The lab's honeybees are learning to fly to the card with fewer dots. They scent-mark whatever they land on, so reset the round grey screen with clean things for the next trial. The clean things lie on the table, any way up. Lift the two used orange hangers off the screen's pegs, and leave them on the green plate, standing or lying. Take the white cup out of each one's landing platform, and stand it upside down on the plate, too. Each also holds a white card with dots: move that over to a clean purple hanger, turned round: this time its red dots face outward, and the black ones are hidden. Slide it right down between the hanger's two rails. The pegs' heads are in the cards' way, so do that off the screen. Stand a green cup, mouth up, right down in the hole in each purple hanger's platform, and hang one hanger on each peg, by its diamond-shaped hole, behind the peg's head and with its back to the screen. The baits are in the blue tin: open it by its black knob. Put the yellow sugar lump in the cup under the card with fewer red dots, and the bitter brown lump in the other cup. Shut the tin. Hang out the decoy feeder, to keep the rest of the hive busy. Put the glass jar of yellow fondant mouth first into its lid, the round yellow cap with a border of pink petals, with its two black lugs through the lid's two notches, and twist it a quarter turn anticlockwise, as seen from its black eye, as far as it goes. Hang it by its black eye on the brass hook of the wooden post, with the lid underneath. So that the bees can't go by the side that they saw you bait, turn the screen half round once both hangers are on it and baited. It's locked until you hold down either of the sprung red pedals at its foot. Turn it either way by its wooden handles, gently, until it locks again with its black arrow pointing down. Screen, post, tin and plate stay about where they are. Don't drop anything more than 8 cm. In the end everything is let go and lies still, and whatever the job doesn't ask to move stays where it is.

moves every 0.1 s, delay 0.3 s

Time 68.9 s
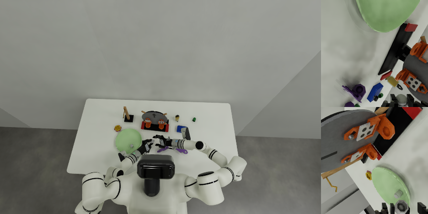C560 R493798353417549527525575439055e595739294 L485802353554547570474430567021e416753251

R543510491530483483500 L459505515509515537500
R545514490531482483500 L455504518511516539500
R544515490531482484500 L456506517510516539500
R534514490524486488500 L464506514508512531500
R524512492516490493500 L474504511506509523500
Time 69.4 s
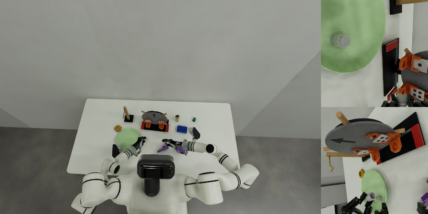C560 R512800349424557532558581494055e601734282 L469804360541562567527421555021e410753257

R519509493514491494500 L478506508505508520500
R519509495515491494500 L478506508505508520500
R519510495515490494500 L477507508505508520500
R518510495515490495500 L478508508505508520500
R517509495515490495500 L478509508505507520500
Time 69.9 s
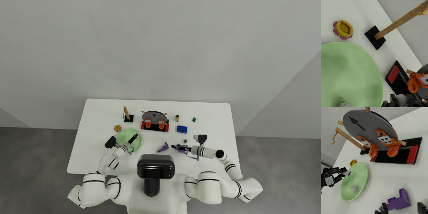C560 R526805346427558536568563537055e600737270 L455806366524567570568437537021e405752265

R517510494515490495500 L479508508506507520500
R517510495515490495500 L481510508506508519500
R516511496514490495500 L483513507506508519500
R515511497515489496500 L482514506505507519500
R515511497515489496500 L484514505505507519500
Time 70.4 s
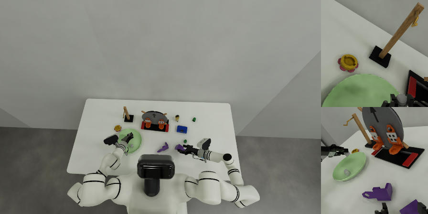C560 R537810344427556539564539566055e596741265 L444811370511565575590462520021e405752266

R514514498517488495500 L487519505506508521500
R514517499519486495500 L491524503507509522500
R504513501513489497500 L497522500504506513500
R494507504508493499500 L499518499501501504500
R494503504504496500500 L499512500
